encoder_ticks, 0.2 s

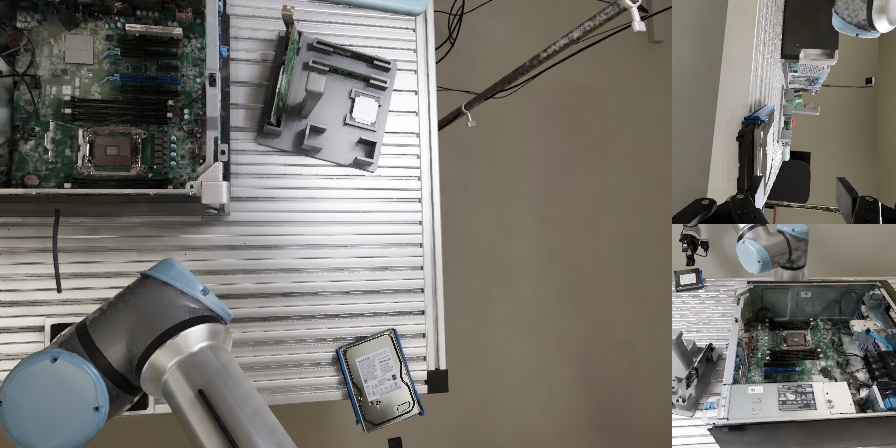R joints -53 -36 80 -46 -59 -92, 459 -156 63, -11 99 -4, -5 4 100, 62. Camera 197 149 867, 20 7 -98, 98 -3 20
1450,1634,2956,1527,1379,1003,62

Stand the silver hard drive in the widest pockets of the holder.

1450,1699,2935,1522,1381,1020,62
